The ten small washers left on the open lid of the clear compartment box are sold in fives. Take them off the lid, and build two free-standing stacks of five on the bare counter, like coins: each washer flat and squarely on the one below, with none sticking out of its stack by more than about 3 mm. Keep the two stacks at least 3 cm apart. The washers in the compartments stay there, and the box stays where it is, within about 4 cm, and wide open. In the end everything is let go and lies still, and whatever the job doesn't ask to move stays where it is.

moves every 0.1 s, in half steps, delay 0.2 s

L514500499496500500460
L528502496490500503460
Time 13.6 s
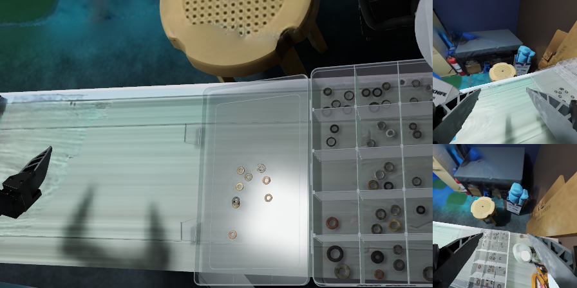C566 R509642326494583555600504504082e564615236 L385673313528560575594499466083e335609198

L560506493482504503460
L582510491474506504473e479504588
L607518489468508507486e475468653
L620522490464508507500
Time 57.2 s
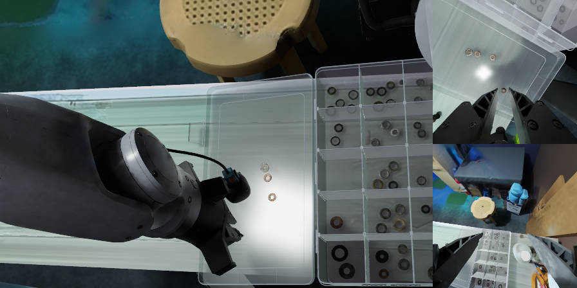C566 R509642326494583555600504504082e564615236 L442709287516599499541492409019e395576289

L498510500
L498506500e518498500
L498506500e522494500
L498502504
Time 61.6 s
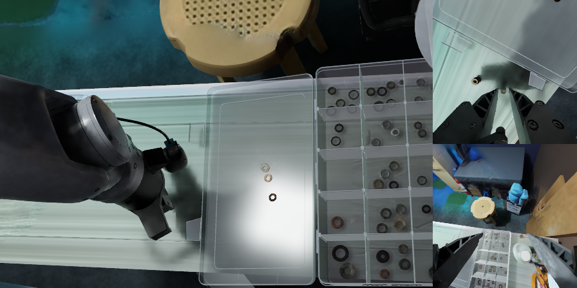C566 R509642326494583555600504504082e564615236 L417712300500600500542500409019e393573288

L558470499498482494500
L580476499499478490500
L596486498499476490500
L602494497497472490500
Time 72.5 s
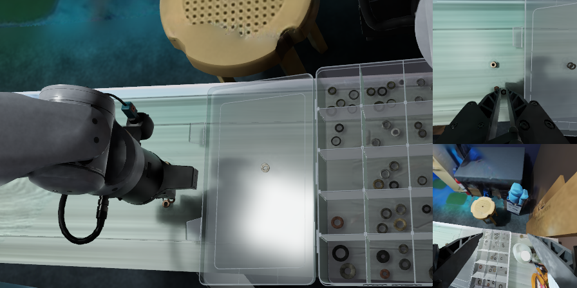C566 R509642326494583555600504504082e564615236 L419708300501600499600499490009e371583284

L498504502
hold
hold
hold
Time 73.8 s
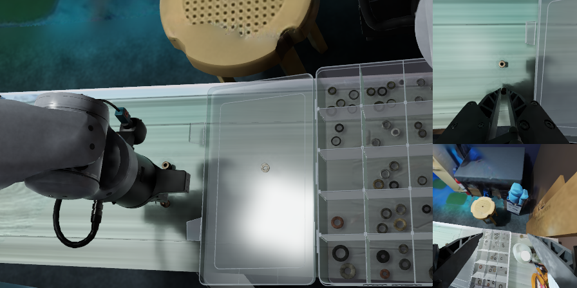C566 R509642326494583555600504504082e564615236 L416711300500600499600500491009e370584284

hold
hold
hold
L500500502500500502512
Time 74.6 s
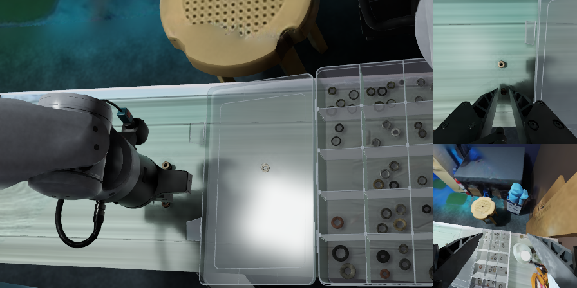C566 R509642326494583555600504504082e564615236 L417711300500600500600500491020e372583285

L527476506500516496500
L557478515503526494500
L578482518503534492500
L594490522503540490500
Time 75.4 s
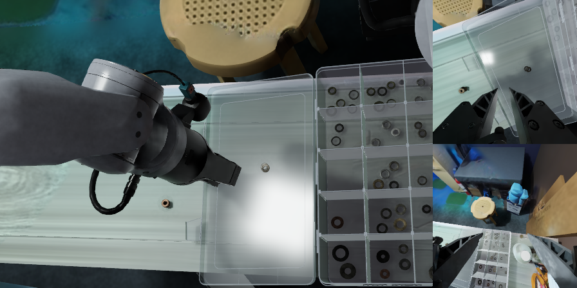C566 R509642326494583555600504504082e564615236 L439705305510599501589491456020e384581288

L553510510501526494500
L528508504502516496500e538494503
L510506499500506498500e532486499
L496502502
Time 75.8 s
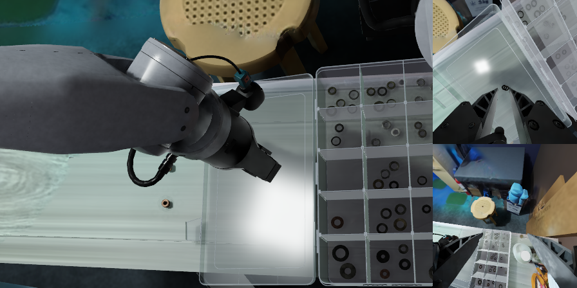C566 R509642326494583555600504504082e564615236 L452707308516599499577487437020e394583291

L498500504
hold
hold
hold
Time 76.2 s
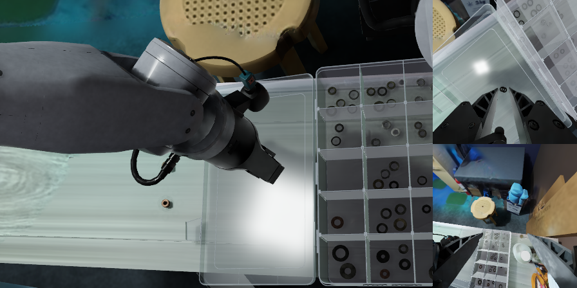C566 R509642326494583555600504504082e564615236 L452707308516599499575487436020e397582291

L500504502
L502508502
L502510500
L502512498e524494500
L500510498e528490498
L496504500
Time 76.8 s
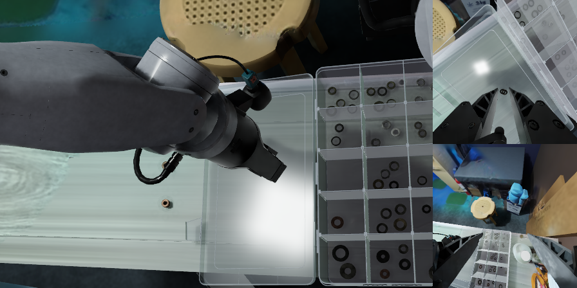C566 R509642326494583555600504504082e564615236 L453708308516599499576487436020e398582291

hold
L500502502
L500502500500500500487e520490496
L500500498500500500487e524486496
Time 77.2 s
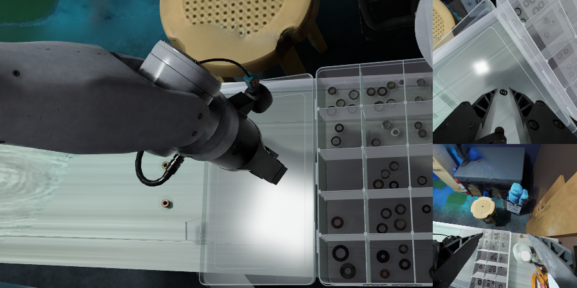C566 R509642326494583555600504504082e564615236 L453709308516599499575487436020e402581291

L498500498500502502494
hold
hold
hold
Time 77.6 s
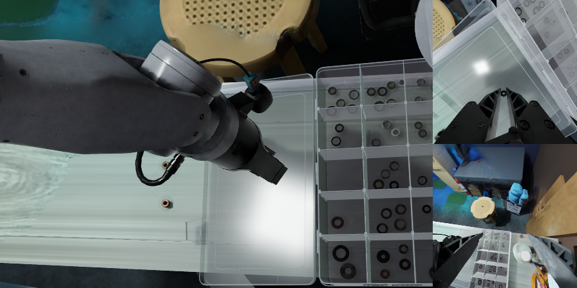C566 R509642326494583555600504504082e564615236 L453709308515599499575488435009e404580290

hold
hold
hold
hold
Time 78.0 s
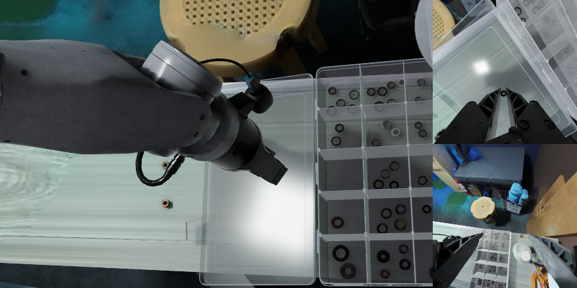C566 R509642326494583555600504504082e564615236 L453709308515599499575488435009e405580290

hold
L500494502
L500490502
L486486497
L471484490500500504500
L443484487501498508500e485466491
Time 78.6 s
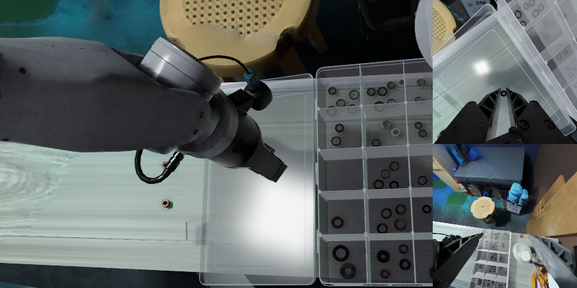C566 R509642326494583555600504504082e564615236 L453708309516599499575488435009e404578290

L424486482501498508500e477466488
L406494480499500510500
L402500476499500512500
L404506476501498512500
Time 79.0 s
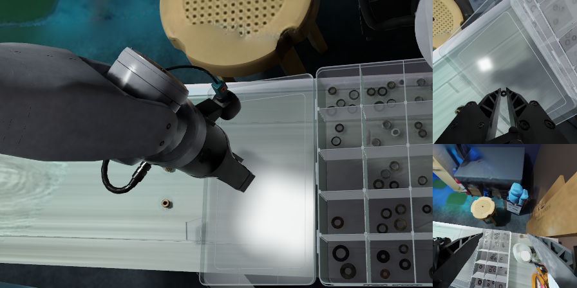C566 R509642326494583555600504504082e564615236 L440706306511599500576492435009e400573288

L410510475501498510500
L428512480499498508500e464502497
L447512486499500508500e472508498
L475510490
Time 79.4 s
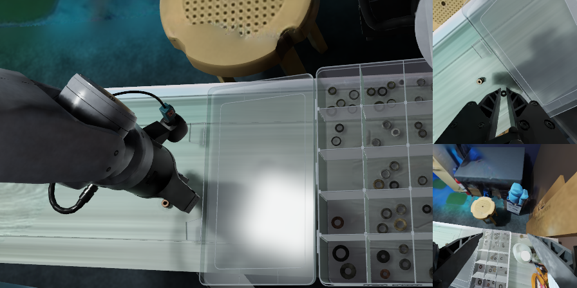C566 R509642326494583555600504504082e564615236 L422707302503600500577498436009e394570287

L491510491
L498506494
L498502498
hold
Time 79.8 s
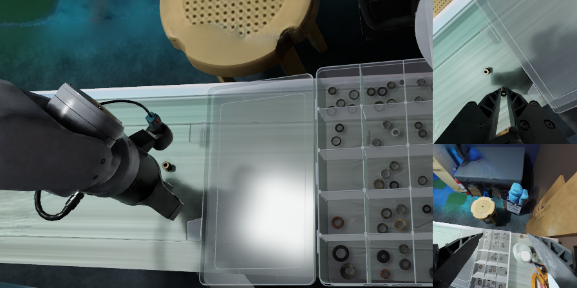C566 R509642326494583555600504504082e564615236 L417709300500600500577500436009e391571287

hold
L498506500
L498512498
L500512498
L500508500
L500504500
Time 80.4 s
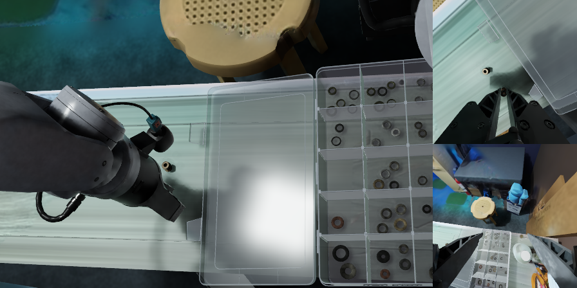C566 R509642326494583555600504504082e564615236 L417710300500600500577500436009e391572287

hold
hold
hold
L500500500500500500511
L500500500500500500511
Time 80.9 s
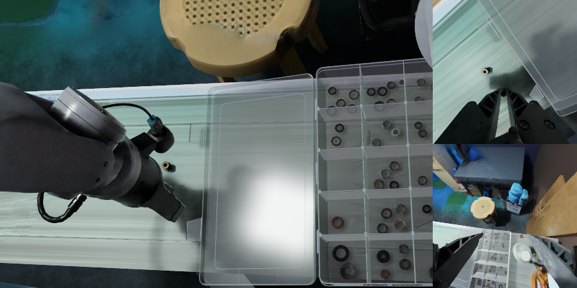C566 R509642326494583555600504504082e564615236 L417711300500600500577500436009e391573288

L500488500500500500507
L500476500
L502458502
L502446500
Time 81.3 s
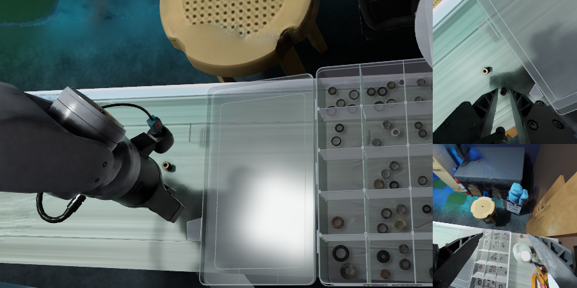C566 R509642326494583555600504504082e564615236 L417710300500600500576500436019e391572287

L502442502
L502442502
L502452504
L502462504
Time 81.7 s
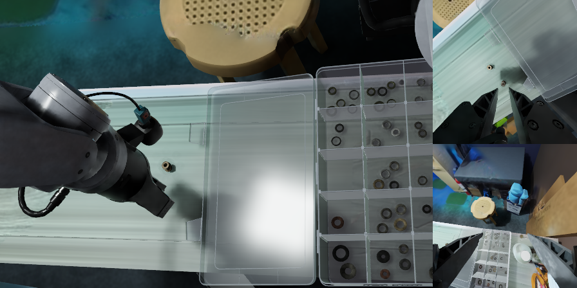C566 R509642326494583555600504504082e564615236 L417700300500600500576500436019e389564283

L502480500
L502492500
hold
hold
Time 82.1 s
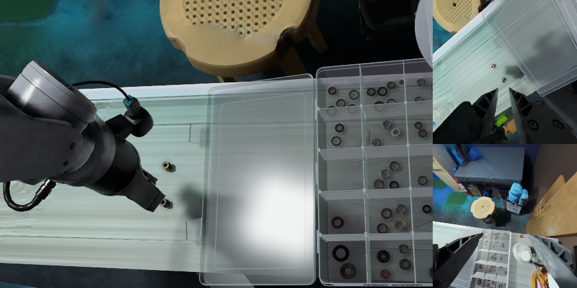C566 R509642326494583555600504504082e564615236 L417694300500600500576500436019e388559280

hold
hold
hold
hold
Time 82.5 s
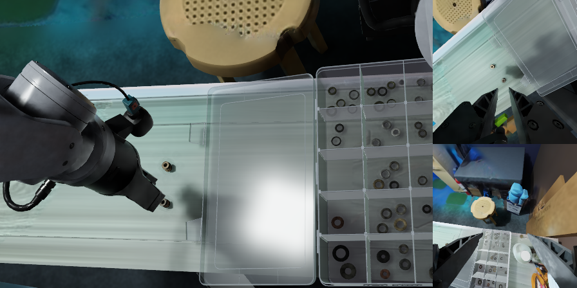C566 R509642326494583555600504504082e564615236 L417694300500600500577500436019e388559280

hold
hold
hold
hold
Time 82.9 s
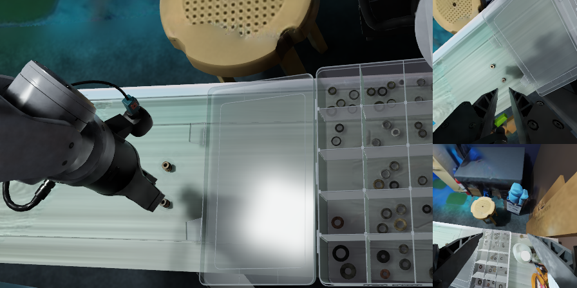C566 R509642326494583555600504504082e564615236 L417694300500600500577500436019e388559280

hold
hold
hold
hold
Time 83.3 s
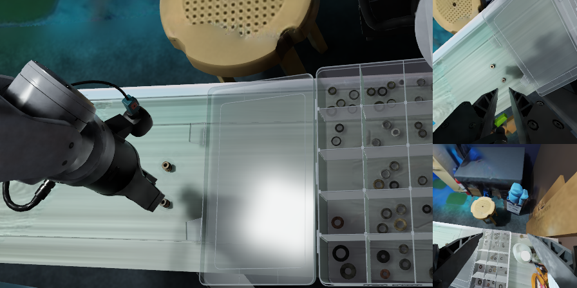C566 R509642326494583555600504504082e564615236 L417693300500600500577500436019e388559280

done
